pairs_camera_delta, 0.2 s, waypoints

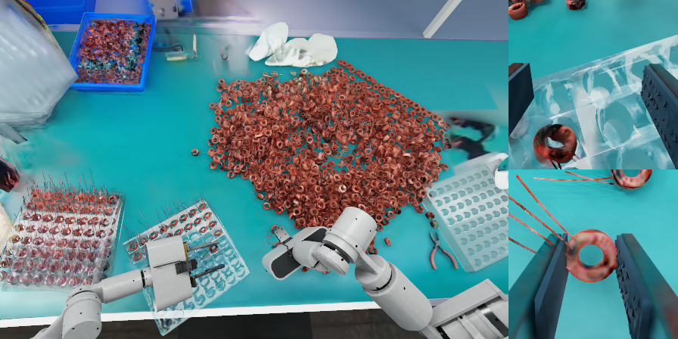R 75 226 708, -18 23 96, 84 -47 27, 23. L -108 245 692, 82 -10 56, 26 94 -21, 58. Camera 792, 5 -37 -93

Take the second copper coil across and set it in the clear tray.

R: position x=-65 y=+0 z=-4 rotation rx=-3.5 ry=-4.6 rz=+6.4 grip=-7 | L: position x=+0 y=+2 z=+1 rotation rx=-0.3 ry=+0.0 rz=-0.1
